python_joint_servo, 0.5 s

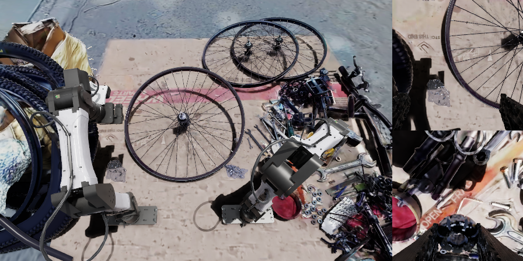R joints -53 91 71 -70 0 -97, 167 -449 116, 0 1 -100, 69 -72 -1, 38. L joints 13 77 98 -85 7 9, 271 278 306, 44 -1 -90, 3 -100 3, 94. Camera -182 -39 919, 54 1 -84, -1 -100 -2
right.servo_j([-0.926, 1.595, 1.236, -1.217, -0.001, -1.701])
right.gripper.move(0.038)
left.servo_j([0.231, 1.352, 1.708, -1.486, 0.117, 0.163])
left.gripper.move(0.094)

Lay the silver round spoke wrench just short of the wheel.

right.servo_j([-0.707, 1.460, 1.100, -1.221, -0.003, -1.491])
right.gripper.move(0.000)
